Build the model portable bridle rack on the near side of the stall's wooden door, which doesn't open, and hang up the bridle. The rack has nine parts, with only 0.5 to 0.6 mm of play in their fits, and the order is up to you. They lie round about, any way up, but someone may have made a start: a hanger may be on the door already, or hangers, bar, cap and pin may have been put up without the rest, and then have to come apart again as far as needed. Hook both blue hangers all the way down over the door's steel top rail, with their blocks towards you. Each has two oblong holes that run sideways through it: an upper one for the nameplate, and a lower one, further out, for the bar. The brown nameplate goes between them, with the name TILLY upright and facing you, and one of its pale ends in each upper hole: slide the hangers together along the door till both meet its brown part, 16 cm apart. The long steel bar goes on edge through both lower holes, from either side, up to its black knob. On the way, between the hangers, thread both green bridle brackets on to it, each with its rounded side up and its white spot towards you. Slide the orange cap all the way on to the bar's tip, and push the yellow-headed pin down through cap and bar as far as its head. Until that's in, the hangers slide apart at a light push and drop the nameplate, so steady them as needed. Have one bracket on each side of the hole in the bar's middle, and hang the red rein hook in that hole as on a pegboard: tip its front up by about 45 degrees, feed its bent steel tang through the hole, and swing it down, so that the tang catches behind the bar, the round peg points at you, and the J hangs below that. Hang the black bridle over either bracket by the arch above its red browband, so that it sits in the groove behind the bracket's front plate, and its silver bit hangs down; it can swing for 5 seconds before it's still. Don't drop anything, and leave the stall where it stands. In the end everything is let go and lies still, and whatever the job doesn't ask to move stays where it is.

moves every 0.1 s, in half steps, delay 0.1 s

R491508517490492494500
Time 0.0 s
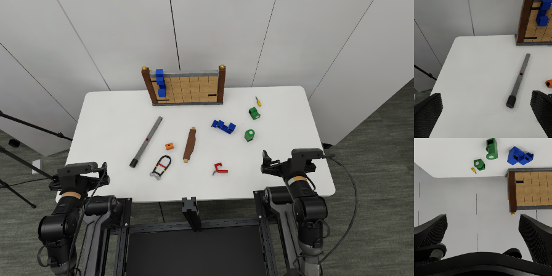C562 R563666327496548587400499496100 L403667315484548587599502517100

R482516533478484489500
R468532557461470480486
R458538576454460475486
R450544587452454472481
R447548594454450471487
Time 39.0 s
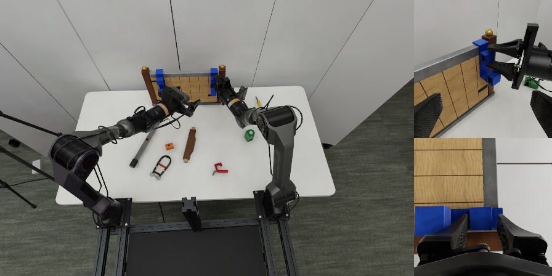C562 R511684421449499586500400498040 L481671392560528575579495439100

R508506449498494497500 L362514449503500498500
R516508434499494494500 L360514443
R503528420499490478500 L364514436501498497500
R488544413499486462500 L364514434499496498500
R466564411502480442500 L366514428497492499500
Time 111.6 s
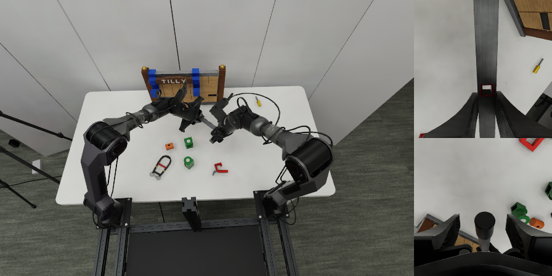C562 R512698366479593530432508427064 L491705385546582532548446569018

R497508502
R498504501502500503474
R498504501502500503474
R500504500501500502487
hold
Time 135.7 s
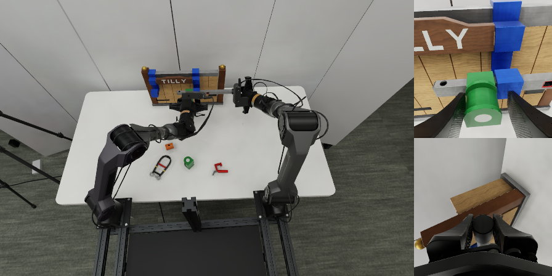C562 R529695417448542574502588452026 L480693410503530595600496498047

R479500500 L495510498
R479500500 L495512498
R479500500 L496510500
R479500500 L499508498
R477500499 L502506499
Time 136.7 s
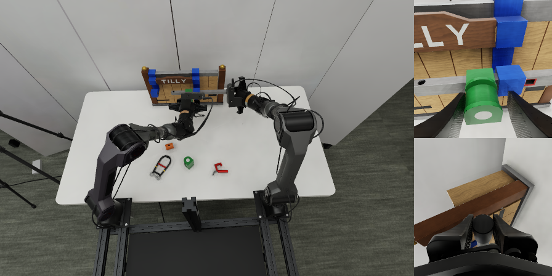C562 R523695417449543575502588452026 L480694410504531595600496497046

R480502502
R483502503
R486502503
R490502503
R493502504
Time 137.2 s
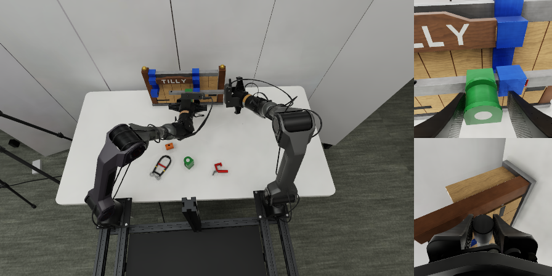C562 R520695416449543575502588452026 L480694410504531595600496498046

R493502504
R493502504
R495502503
R497502502
hold
hold
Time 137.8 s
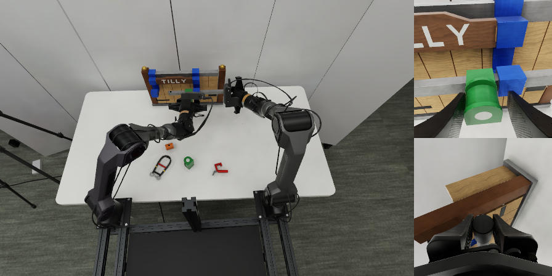C562 R520695417449542575503588452026 L480694410504531595600496498046

L500500500500500500505
L500502500500500500505
hold
hold
hold
hold
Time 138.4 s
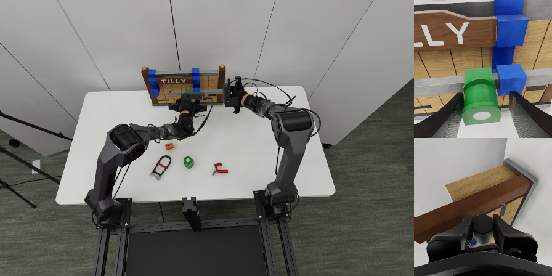C562 R519695417448542574503588452026 L480695410504531595600496498051

L498494485
L497492470
L496486447499502498500
L497476433499502494500
L497484433488506479500
L496498436479510466500
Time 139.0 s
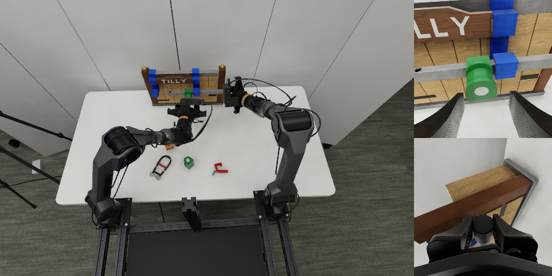C562 R519695417448542574503588452026 L480694401506533594600496495051

L500518438464514452500
L504534438452518442500
L505538435442514441505
L502538430434512443505
L504536422429506450505
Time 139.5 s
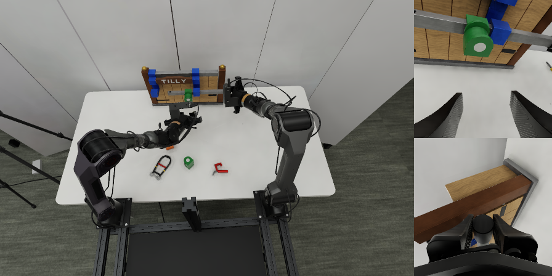C562 R519695417448542574503588452026 L480699388529553580592460493054

L502534417425502455500
L500530410421496466500
L497526408419492474500
L496522403418486484500
L496514403415478492500
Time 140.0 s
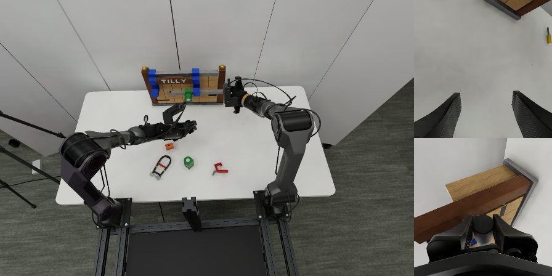C562 R519695417448542574503588452026 L480708371544578545578442523058

L495512404419474506500
L492510404422470516500
L493516405425466526500
L494526403426466532500
L494526416439470534500
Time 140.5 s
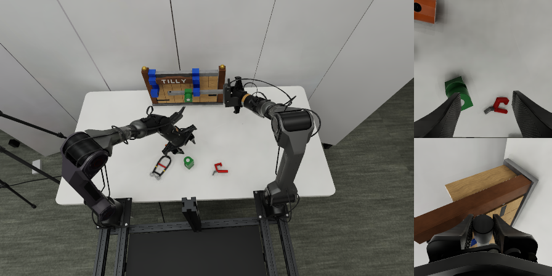C562 R519695417448542574503588452026 L478713351533594505571472564058

L493524430451476532500
L495514459472486520500
L497504479485492511500
L498498492495498503500
L500496496
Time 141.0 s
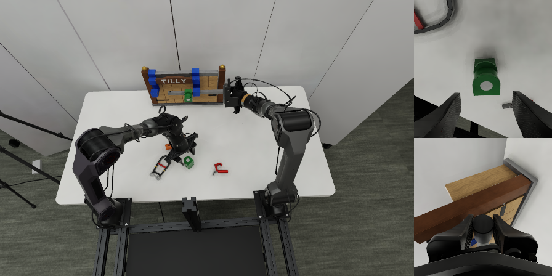C562 R519695417448542574503588452026 L477717341519597485564500577058

L500498496
L500498496
L500498496
L501498497
hold
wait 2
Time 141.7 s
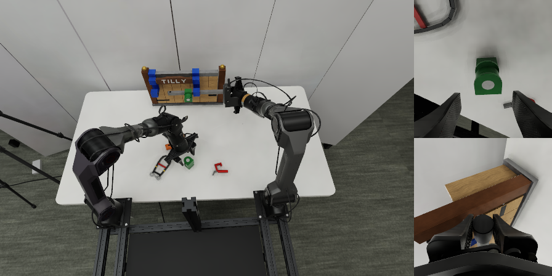C562 R519695417448542574503588452026 L477717341518597484565501576058

hold
L503510498500498500500
L505524497498496501500
L509542495500494500500
L512556493500492500500
L509552492500492500500
L508542493
L503526496
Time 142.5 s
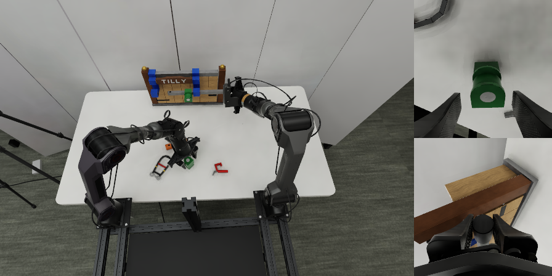C562 R519695417448542574503588452026 L479724339518597484563501578058

L501516497
L499510498500498500490
L498508497500498500490
L498508497498498501495
L498508497
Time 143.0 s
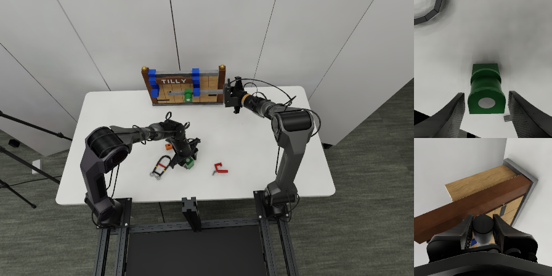C562 R519695417448542574503588452026 L479725339518597484562501578049

L496506497
L497504499
L497502499500500500460
L500502500500500500460
L500500500500500500465
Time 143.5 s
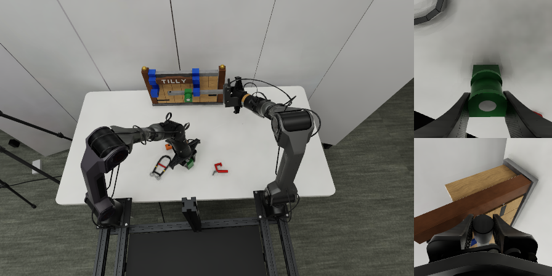C562 R519695417448542574503588452026 L479726339518597484562502579036

L500500500500500500465
L500500500500500500465
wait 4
L498486501500500500508
L498470501
L493460520512504493500
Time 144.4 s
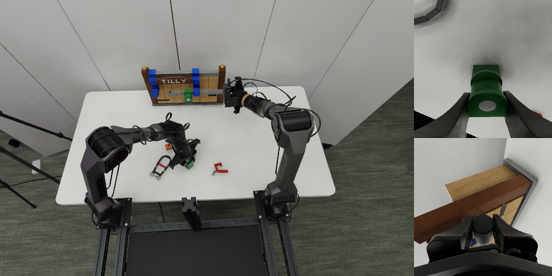C562 R519695417448542574503588452026 L479726339518597484562502579036

L487450539523510487500
L476458568544520480500
L466470590561526477500
L457474604573530480500
L457474611581532485500
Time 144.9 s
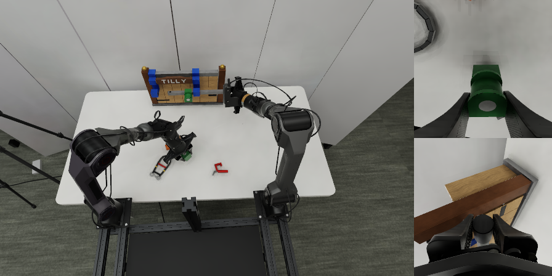C562 R519695417448542574503588452026 L475720348528596502568479570036

L457466611585528492500
L457462611586524498500
L455454608587520508500
L450450608588516517500
L449446602585510528500
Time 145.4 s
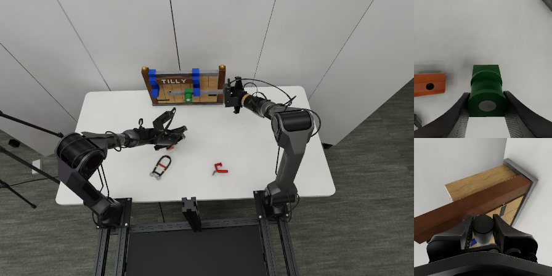C562 R519695417448542574503588452026 L467716368534582546578448535036

L453442597583508534500
L451438592579504543500
L450440583573498549500
L453436576570494555500
L455434571566490557500
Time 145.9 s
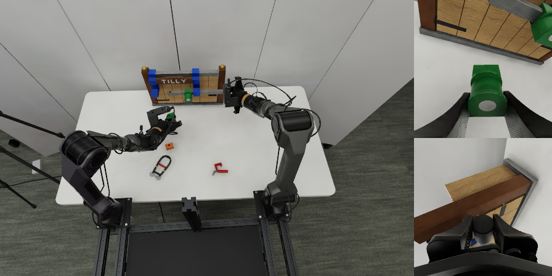C562 R519695417448542574503588452026 L457706386519555581592460506036

L457436567560488554500
L465436565553486550500
L479446560540490535500
L487460551528492521500
L494472535517496509500
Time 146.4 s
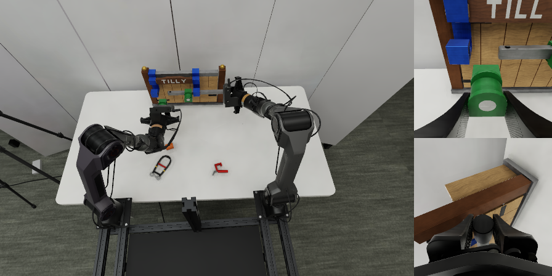C562 R519695417448542574503588452026 L450698397498529596600493504036

L497476523511498503500
L499476514507500501500
L501476513509500500500
L501476513509500500500
L501476513508500498500
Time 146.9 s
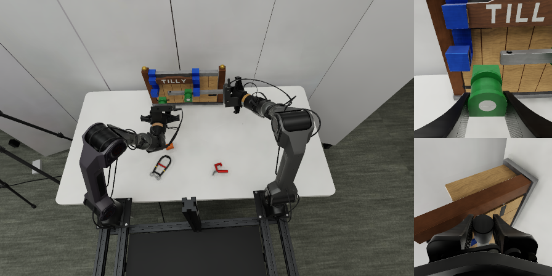C562 R519695417448542574503588452026 L449697399497526596600496505036

L501480511506500499500
L503486505
L502490503
L501494502
L500496500
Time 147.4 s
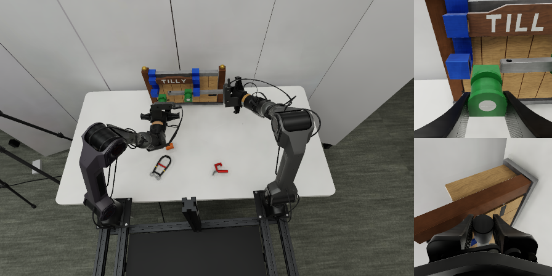C562 R519695417448542574503588452026 L449695400497524597600495505036

hold
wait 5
L499500507500500500509
L501502513
L500502521500502500500
L501508522
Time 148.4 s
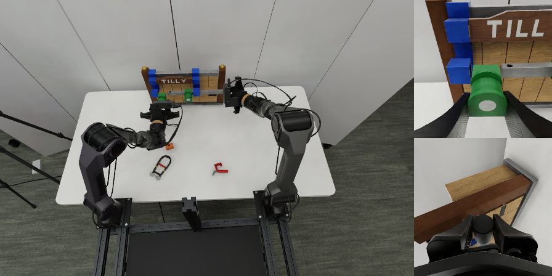C562 R519695417448542574503588452026 L449694401496522597600495505036

L503514521497504499500
L504518516
L504518516
L506516515
L505516513
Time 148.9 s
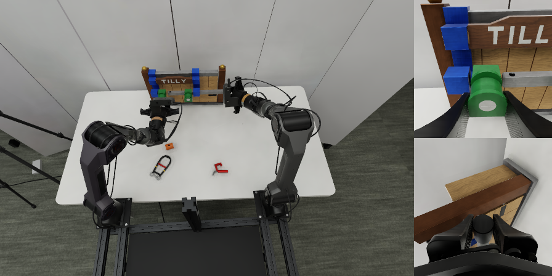C562 R519695417448542574503588452026 L449693405498521598600494504036

L505516509
L506516506496502500500
L505514504
L505514502
L505516502
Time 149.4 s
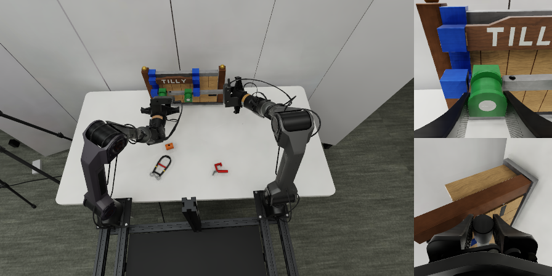C562 R519695417448542574503588452026 L449693407498521598600494503036

L504516500
L504514500
L503512501
L503508501
hold
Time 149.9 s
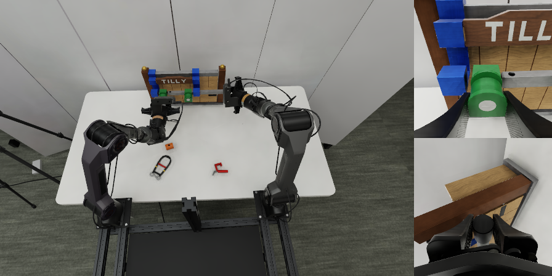C562 R519695417448542574503588452026 L449695407498522597600494503036

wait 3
R497500502
R494500501
R492500502 L499500498
R488500500
R484500500
R482500501
R479500500
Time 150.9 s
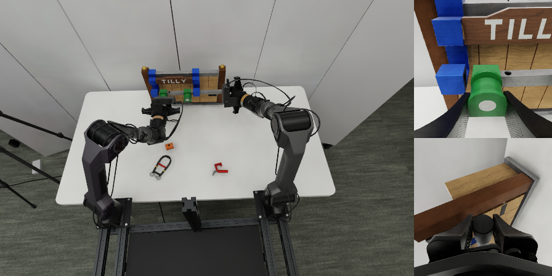C562 R518695417448542574503588452026 L450695407499523597600494503036

R478500501
R482500501
R482500501
R480500502
R480500502
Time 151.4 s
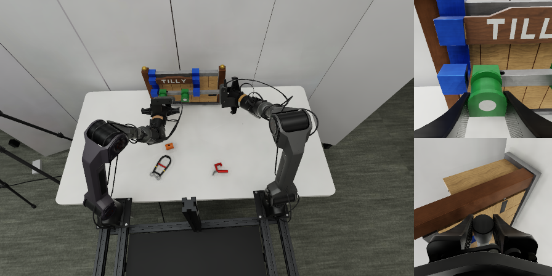C562 R515695416448542575503588452026 L449695407498523597600494503036

R479500503
R476500502
R478500501
R480502502
R480502502
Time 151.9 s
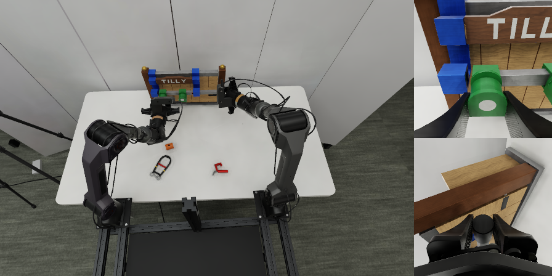C562 R513695416448542575503588452026 L449696407498523597600494503036

R483502503
R488500502
R489502501
R490502503
R490500503
R492502502
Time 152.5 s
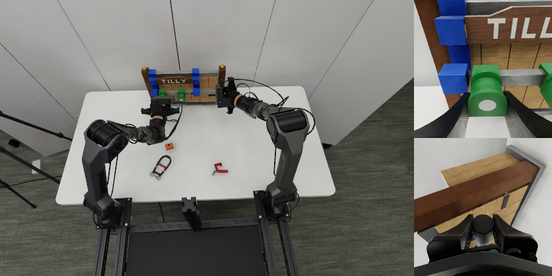C562 R511695416448542575503588453026 L449696407498523597600494503036

R494502501
hold
hold
hold
hold
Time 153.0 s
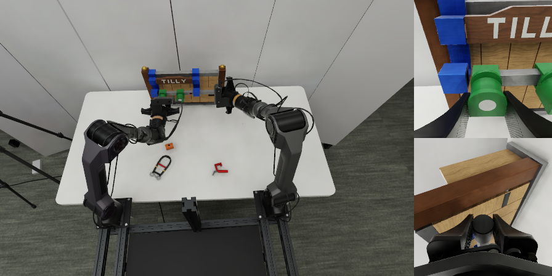C562 R510695416448542574503588453026 L449696407498523597600494503036

hold
R500502500
R496502500 L500496500500502500500
R493502499 L502496499
R490502499498502501500 L502496499498504501500
R487500498 L500498500498506501500
R485500497 L500500500
R482498496 L502500499
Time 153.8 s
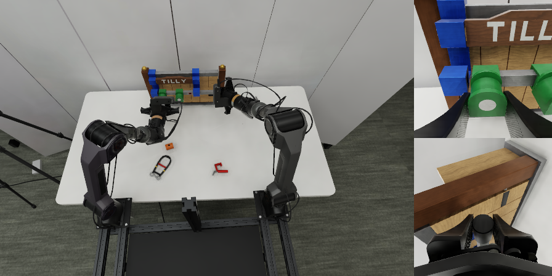C562 R509695416449543575502587451026 L449695407499523597600494502036

R480498497 L503500498
R477498497 L506502499
R476498498 L506502499
R477498497 L506502499
R476496495 L504502500
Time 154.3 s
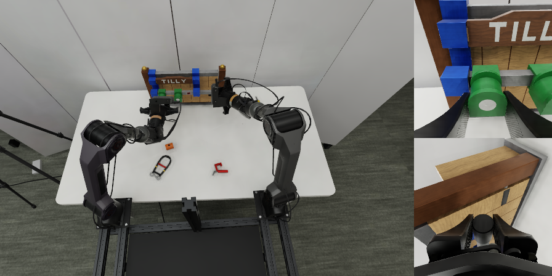C562 R508695416450543575501587451026 L448695407500523597600494502036

R476496495 L504502500
R476496495501494502500 L504502500
R476496495501494502500 L504500500
R476496495501494502500 L504502500
R476496495501494502500
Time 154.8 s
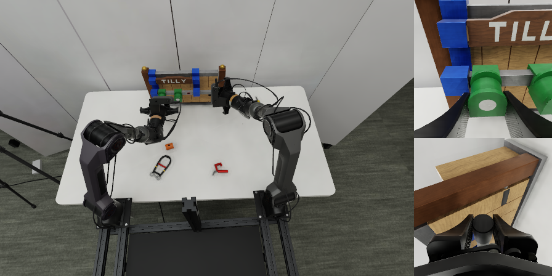C562 R508695416451544575501587451026 L448695407500523597600494501036

R476496495501494502500
R476496495501494502500
R476496495501494502500
R482496496 L500500500
R488496500501498502500 L498500501
R494496501 L496500500500498500500
R498496501503500501500 L494500501
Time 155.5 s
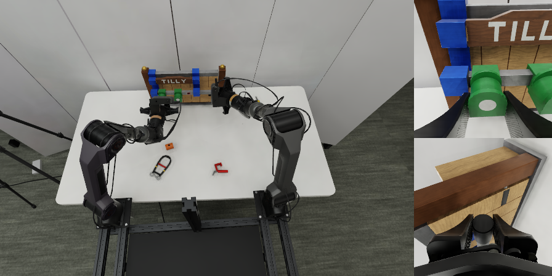C562 R508695417451544575501587450026 L448695407500523597600494501036

R501496502 L494498501
R501496502 L494500501
R499496503 L494500501
R501496502 L494498501499498498514
R501496502 L494498501500498500505
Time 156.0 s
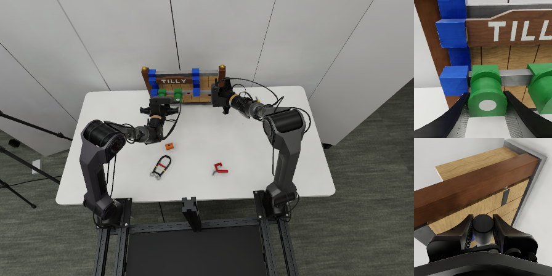C562 R508695417451544575502587450026 L449695407501523597600494500039

R499496503 L489498501
R501496502 L485496502502494499500
L486496503501494497500
L486498503501494497500
L488498502502494499500
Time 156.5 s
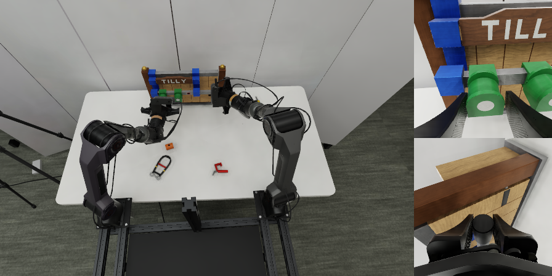C562 R508695417451544575502587451026 L450695407502524597600495499042

L489496501502496499495
L494498501502498499495
L498500501502498499495
L498500501500498500495
L498500501500500500495
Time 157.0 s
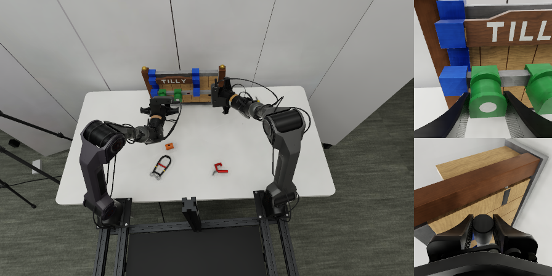C562 R507695417451543575502587451026 L449695407501523597600494501036

L498500501500500500495
L500500500500500500509
hold
hold
hold
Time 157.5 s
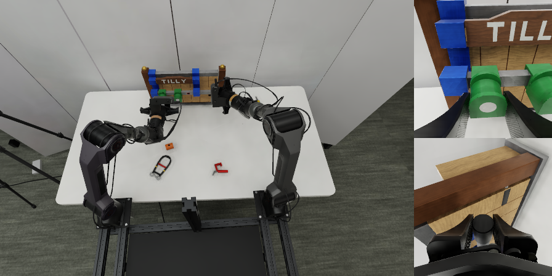C562 R507695417450543575502587451026 L449695407501523597600494501036

hold
R497500499
R496500500
R491500500 L501498502500504500500
R488500500
R486500499500498500500 L503498501500506500500
R482498496 L504498500501506502500
R477498497 L506498499501506502500
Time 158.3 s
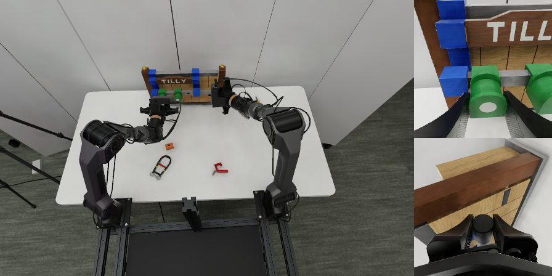C562 R507695417451543576502587451026 L449695407501523597600494500036

R473498497 L507498501501506502500
R469498494498496501500 L507498501501506502500
R500500500500500500500 L500500500500500500500
hold
hold
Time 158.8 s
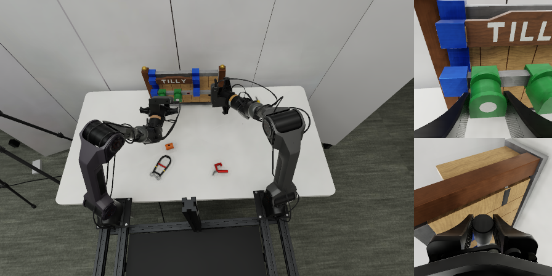C562 R507695417451543576501587451026 L449694407502523597600494499036

hold
R496502497 L505504497498502501500
R495504496499498498500 L509508495497504502500
R491504496 L510508494497506502500
R485504494 L510506494497506502500
R481502495499496498500 L511506496497506502500
R477502492 L515506494497508502500
R473502492 L515506494497508502500
R470502492498494501500 L518506495497510502500
R465502490498492501500 L518506495497510502500
R462502489498492501500 L519506494497510502500
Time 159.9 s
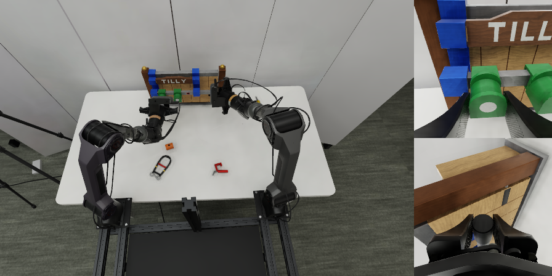C562 R507695417451543576501587451026 L448694407503523597600494499036

R460500490498492501500 L519506494497510502500
R459500488500492500500 L519506494497508502500
R459500488500492500500 L519506494497508502500
R461500487500492500500 L522506494497510504500
R462500489500492500500 L520506495497508504500
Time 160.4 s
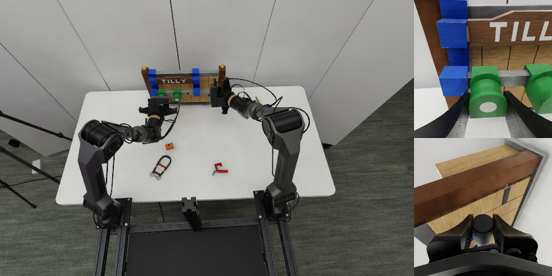C562 R506695417451543576501587451026 L448694407503523597600493498036

R462500489500492500500 L519506494497508502500
R462500489500492500500 L518506495498506501500
R462500489500492500500 L518506495498506501500
R462500489500492500500 L516506496498506501500
R462500489500492500500 L514506497
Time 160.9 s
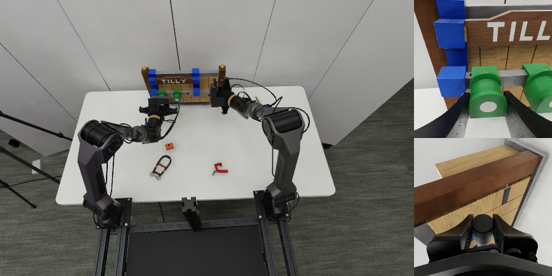C562 R506695417451544576501587451026 L448694407504524597600494497037

R462500489500492500500 L511504496
R462500489500492500500 L511504496
R462500489500492500500 L510506497
R464500488500492500500 L510504497
R468502488500492500500 L503504498
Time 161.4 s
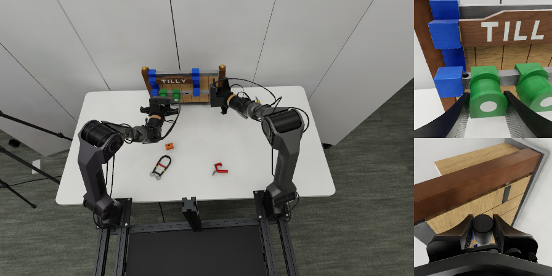C562 R505695416451544576501587451026 L450694406506524597600494495037

R471500489500492500500 L499504498
R475502491500494500500 L496506497
R477502492502494499500 L493506499
R479502491502494499500 L492506498
R482502492501494497500 L492506498
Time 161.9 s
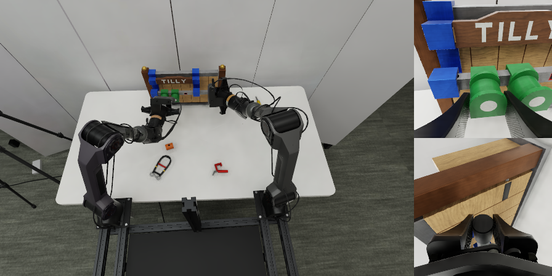C562 R504695416450543575501587450026 L451694406508524597600494494037

R482502492501494497500 L492506498
R484502493501494497500 L490506499
R484502493 L490506499
R484502493 L490506499
R487502493 L490506499
R487502493 L490506499
R487502493 L490506499
R490502494 L490506499
R490502494 L490506499
